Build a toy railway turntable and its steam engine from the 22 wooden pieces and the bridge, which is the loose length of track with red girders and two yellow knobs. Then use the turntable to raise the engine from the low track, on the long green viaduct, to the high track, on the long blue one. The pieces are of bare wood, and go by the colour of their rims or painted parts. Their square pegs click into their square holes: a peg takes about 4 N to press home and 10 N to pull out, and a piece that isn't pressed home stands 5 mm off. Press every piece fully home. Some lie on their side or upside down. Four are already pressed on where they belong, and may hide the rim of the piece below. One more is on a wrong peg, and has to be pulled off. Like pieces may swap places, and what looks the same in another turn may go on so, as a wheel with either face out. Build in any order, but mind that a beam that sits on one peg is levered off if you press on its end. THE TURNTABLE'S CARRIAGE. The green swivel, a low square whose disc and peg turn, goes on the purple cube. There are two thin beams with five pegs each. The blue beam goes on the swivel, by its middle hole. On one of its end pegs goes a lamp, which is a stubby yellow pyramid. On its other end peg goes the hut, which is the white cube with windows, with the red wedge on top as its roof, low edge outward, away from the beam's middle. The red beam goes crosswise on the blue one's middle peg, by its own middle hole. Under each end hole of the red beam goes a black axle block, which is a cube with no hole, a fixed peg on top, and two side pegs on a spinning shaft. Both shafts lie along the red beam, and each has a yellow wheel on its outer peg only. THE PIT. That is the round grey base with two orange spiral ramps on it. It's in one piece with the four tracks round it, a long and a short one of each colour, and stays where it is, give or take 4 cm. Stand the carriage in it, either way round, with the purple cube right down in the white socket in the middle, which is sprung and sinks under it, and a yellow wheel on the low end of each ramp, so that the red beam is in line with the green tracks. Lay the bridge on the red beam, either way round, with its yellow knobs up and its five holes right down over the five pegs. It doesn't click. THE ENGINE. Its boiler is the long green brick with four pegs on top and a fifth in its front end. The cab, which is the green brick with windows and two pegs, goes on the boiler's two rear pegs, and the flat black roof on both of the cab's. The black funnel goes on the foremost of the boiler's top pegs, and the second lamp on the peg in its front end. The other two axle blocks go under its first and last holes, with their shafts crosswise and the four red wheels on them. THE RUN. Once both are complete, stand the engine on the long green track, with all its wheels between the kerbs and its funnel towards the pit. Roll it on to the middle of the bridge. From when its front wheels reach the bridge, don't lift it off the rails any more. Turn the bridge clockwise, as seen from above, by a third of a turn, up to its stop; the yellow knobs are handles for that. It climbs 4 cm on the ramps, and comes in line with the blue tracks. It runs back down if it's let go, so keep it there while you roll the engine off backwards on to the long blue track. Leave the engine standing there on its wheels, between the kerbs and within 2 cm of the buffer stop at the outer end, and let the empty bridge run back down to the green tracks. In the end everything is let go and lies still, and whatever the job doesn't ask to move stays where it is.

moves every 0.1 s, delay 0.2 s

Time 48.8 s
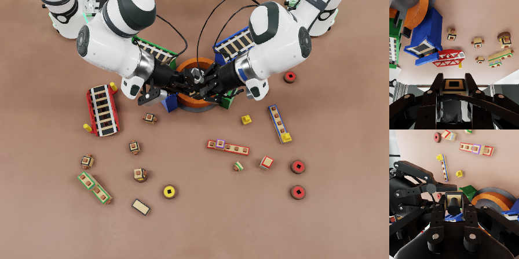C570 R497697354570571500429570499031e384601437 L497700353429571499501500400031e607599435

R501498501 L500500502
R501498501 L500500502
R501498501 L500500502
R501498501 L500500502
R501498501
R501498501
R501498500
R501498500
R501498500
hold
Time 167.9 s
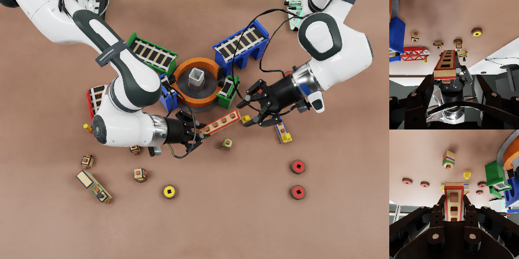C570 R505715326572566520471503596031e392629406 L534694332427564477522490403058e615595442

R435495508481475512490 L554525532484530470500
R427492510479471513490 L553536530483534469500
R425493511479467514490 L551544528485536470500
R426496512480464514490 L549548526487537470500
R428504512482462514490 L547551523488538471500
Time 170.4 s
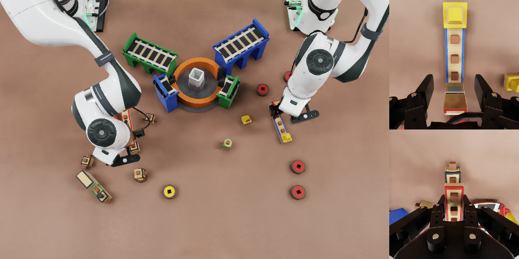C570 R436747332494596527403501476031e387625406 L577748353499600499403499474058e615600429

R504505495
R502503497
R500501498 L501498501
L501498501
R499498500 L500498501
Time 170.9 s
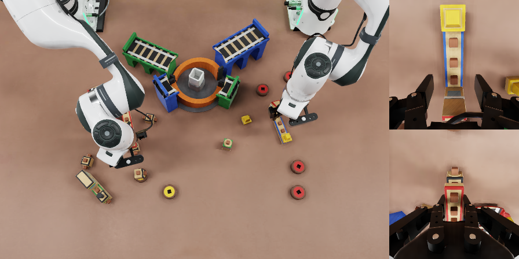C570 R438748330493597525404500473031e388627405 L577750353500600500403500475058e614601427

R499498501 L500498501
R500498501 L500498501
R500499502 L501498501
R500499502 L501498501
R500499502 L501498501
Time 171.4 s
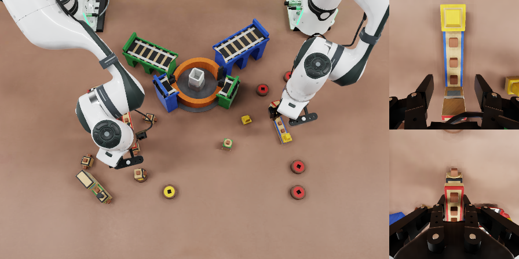C570 R437748330493597525404500473031e388627405 L577750353500600500403500475058e614601427

R500499502 L501498501
R500499502 L501498501
R499501501500500499490 L501498501
R499503501499500498490 L501498501
R499504501 L501498501
R499504502 L501498501
R498503504 L501498501
R498502504
R498501503
R498501503
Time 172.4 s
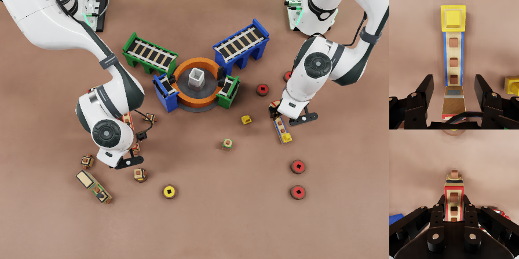C570 R438749329494597524404500473031e388627405 L577749352500600500403500475058e614601428

R498501503 L500501502
R499501503 L500501502
R500501503 L500501502
R500501503
R501501503
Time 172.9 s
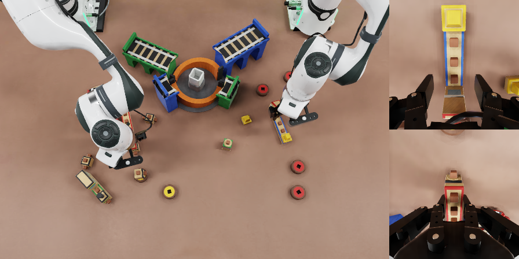C570 R437750329494597523404500473031e388627405 L577749353500600500403500475058e614601428

R501501503
R501501503
R501501503
R501502502
R501502502
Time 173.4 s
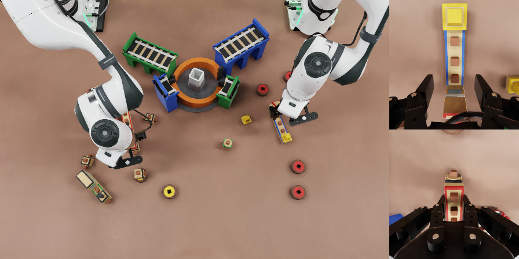C570 R437750330494597524404501473031e388627405 L577749353500600500403500475058e614601428

R501502501
hold
R501499497
R501499497
R501499497
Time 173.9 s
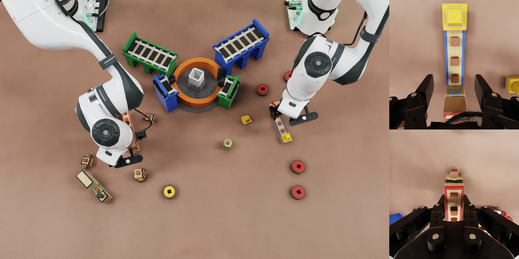C570 R437751331494597524404501473031e388627405 L577749353500600500403500475058e614601428

R502499498
R502499498
R502499498
R502499498
R502499499
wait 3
R500505501502500501490
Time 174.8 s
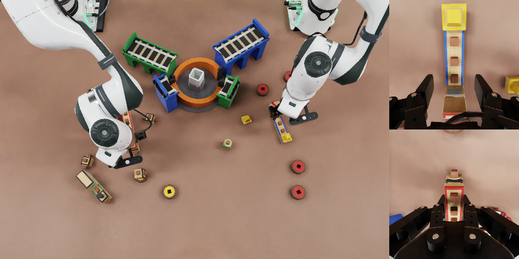C570 R437750330495597524404501474031e388627405 L577749353500600500403500475058e614601428

R500508500503500502490
R500509500503500501490
R501509498
R501509498
R501507498
R501507498
R501508499
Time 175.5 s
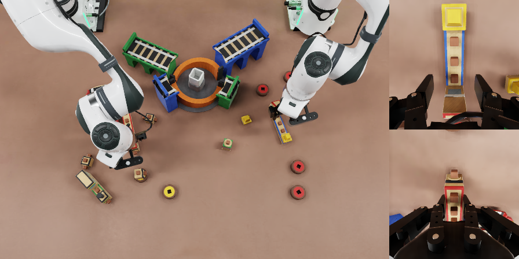C570 R437751330494596526404501474031e388628404 L577749353500600500403500475058e614601428

R501508499
R501508499
R501506498
R501503499499500500490
R501502499
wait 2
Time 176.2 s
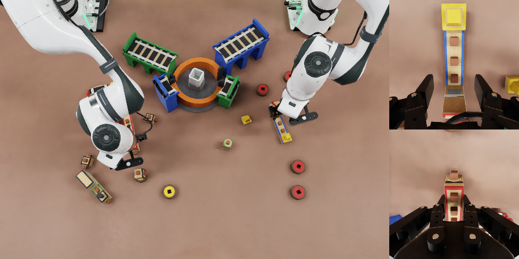C570 R437752330494596526404501474031e388629404 L577749353500600500403500475058e614601428

hold
L501508497
L501515495
L502522494
L503529492
L503531492
L502531493
L501527492
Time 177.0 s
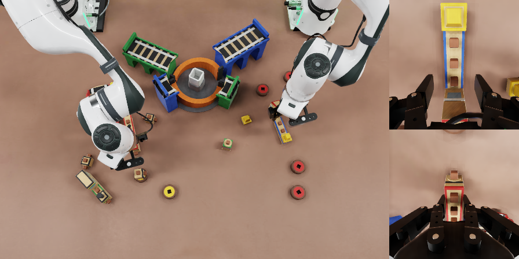C570 R438752330495596526404502474031e388629404 L577752353500600499403500474058e614602426

L500522492
R498500500 L499517491
R498500500 L499514490
R498500500 L500511490
R498500500 L500510490
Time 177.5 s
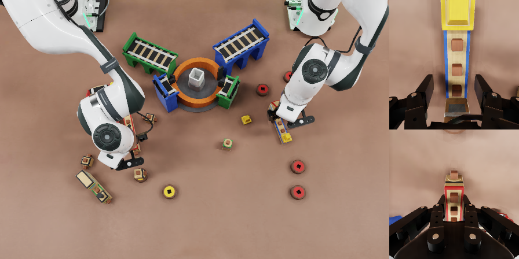C570 R438752330494597526404501474031e388629404 L578759353499600500403499474058e613605422

R498500500 L500509490
L500509490
L500509491
L500509491
L500509492500500499460
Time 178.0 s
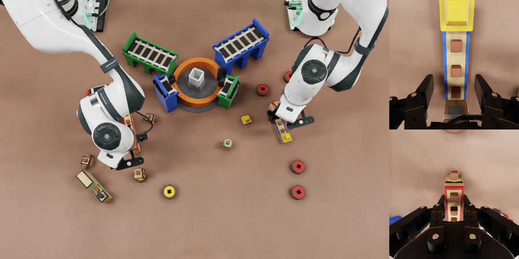C570 R438752330495597525404501473031e388629404 L578759353500600500403499474058e613606421

L499507494500500500460
L499504497500500500460
L500501499500500500460
L501499500500500500469
L501499501500500500469
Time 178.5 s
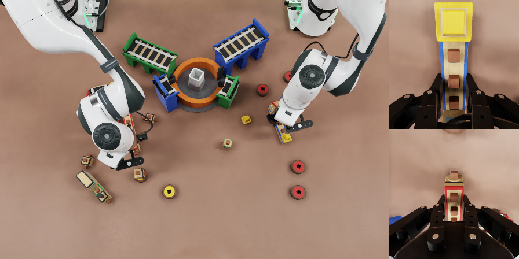C570 R438752330495597525404501474031e388629404 L577761351500600500403500475031e612607419

L501499501500500500469
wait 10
R500490502 L501489501
R500481502 L501480501
R499460502 L498462499500496500490
R501440501 L494446499500492500490
R502426501 L477433493501482500490
R504421501 L461428489501475501490
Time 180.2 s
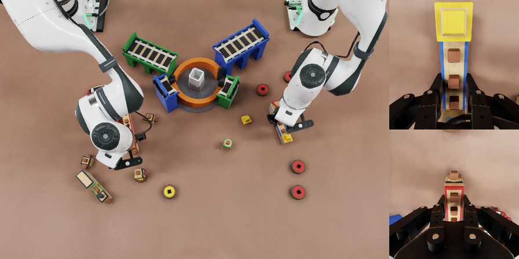C570 R436750330494596526403501474031e388627405 L578759350501600499404500473031e612606420

R505432501 L443434484501470501490
R507446501 L430444480501468502490
R508467500 L422459477501466502490
R510482500 L419470475502465503490
R510490499 L419485471503465503490
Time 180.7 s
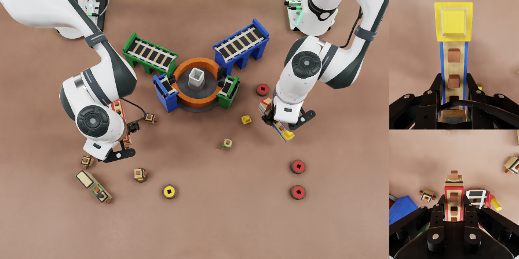C570 R435726330492597524404498473031e386618412 L561734342502600497420500440031e609602428

R511492499 L419496467503464503490
R511492499 L423511466504465502490
R511492499 L426521467504465502490
R510492498 L441531475504471502490
R508494498 L455537482503476502490
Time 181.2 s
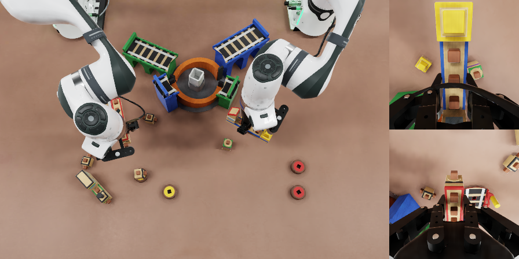C570 R435726331492597524404499473031e385617412 L538729334502600496451498413031e601609422

R505497497 L471535490504485502490
R502501498 L482529495503491502490
R501503498 L487519497503495503490
R500504499 L489512498502497503490
R500502500 L489505500502498503490
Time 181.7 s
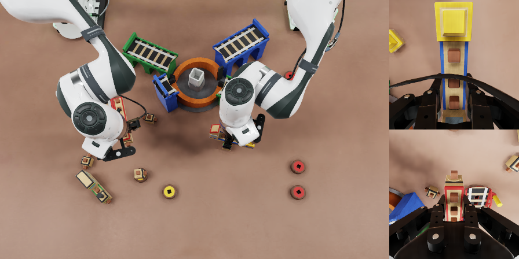C570 R437723330494597525403501474031e385618412 L527743328504600498472499404031e591621413

L488500501502499503490
L488498502502499504490
L488498502502499504490
L488498502502499503490
L489499502502499503490
L490499502
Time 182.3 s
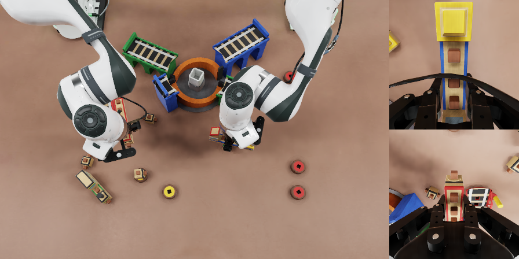C570 R437724330494597525403501474031e385618411 L527745328503600498474499404031e590623412

L493500501
L497501500
hold
hold
hold
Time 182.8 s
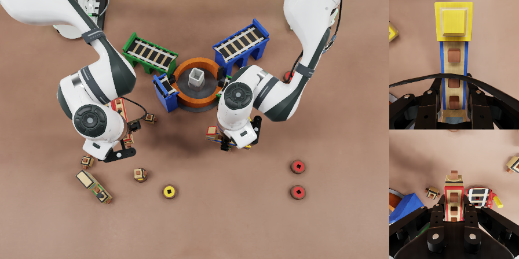C570 R437724330494597525403501474031e385618411 L524745328501600499475499403031e589623412

hold
L501499501
hold
hold
hold
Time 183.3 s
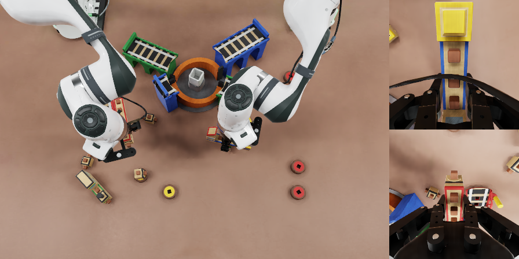C570 R437724330494597525403501474031e385618411 L524745328501600500474500403031e589624412

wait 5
L500502501
L500506501
L500506501
L500506501
L500505500
L499503500
L499502499
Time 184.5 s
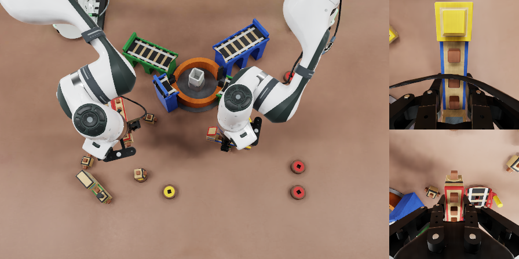C570 R437724330494597525404501474031e385618412 L524746328501600500474501403032e589624412

hold
hold
hold
hold
hold
hold
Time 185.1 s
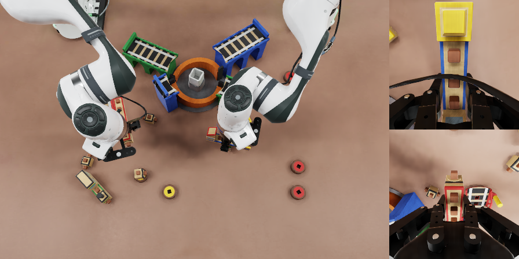C570 R437724330494597525404501474031e385618412 L524746328501600500474500403032e589624411

hold
hold
hold
L501501500
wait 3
L500501500
hold
hold
L500501501
hold
hold
L500501501
hold
L500501500
L500501500
L500501500
hold
L500501500
hold
L501501500
hold
L501501500
hold
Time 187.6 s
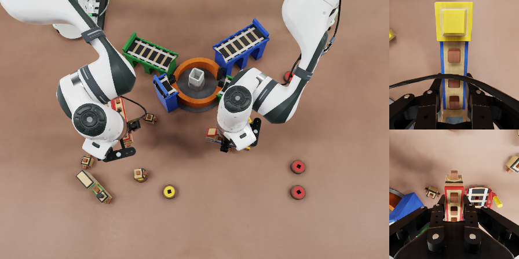C570 R437724330494597525404501474031e385618412 L524748328501600500474500403032e589625411

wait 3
L500504500500500501490
L500508500500500502490
L500508500
L500507501
L500506501
L500506501
L500506501
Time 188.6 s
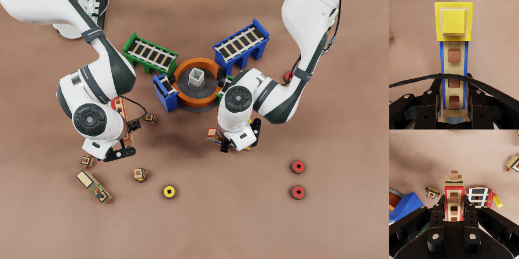C570 R437724330494597525404501474031e385618412 L524749328500600499474499403032e589625411

L500506501
L500506501
L500506500
L500503500
L500500500
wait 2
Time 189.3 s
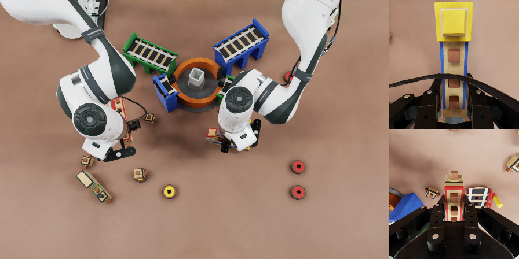C570 R437724330494597525404501474031e385618412 L524750328500600499475499403032e589625411

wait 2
L500500501501501499526
L500500501500501499526
L500500501500501499526
L500499500500501499518
L499486499500501499506
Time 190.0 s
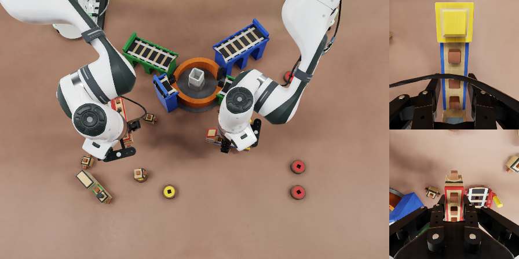C570 R437724330494597525404501474031e385618412 L524750328499600500475499403046e589625411

L499474499
L499460499
L500449501499502499500
L498440504497512500500
L496436508495521500500
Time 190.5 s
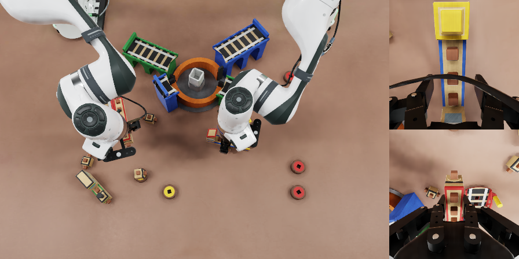C570 R437724330494597525404501474031e385618412 L524747327500600500474500403058e589625411

L490435513493532499500
L488435519491538498500
R509493498499504499490 L486438523489542496500
R517486496498508498490 L485441525488544495500
R530470494498518495490 L483445525487545493500
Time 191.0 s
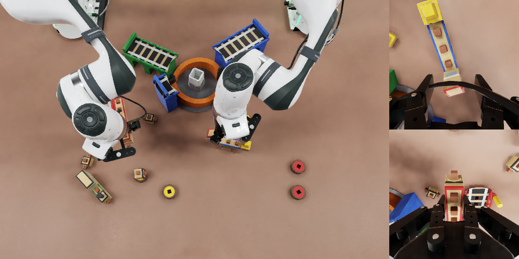C570 R437724330494597525404501474031e385618412 L517726328496600493444492418058e592616417

R540456492497527492490 L482448523486546492500
R546449491498537489490 L480451522486546491500
R548449490499543487490 L478454521485546490500
R549464491502548485490 L476457520484546489500
R549479491505549484490 L475460519484547488500
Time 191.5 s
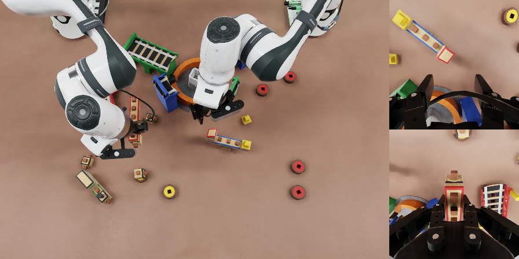C570 R449714327509597521400509500031e386616413 L506708336494598482407488465058e594609426

R545497493507544486490 L474465517483547487500
R540509495509538488490 L474468515483547486500
R532511498508528491490 L474476510483547485500
R528509498507521492490 L475483506482546484500
R523505498505515494490 L480493500484539486500
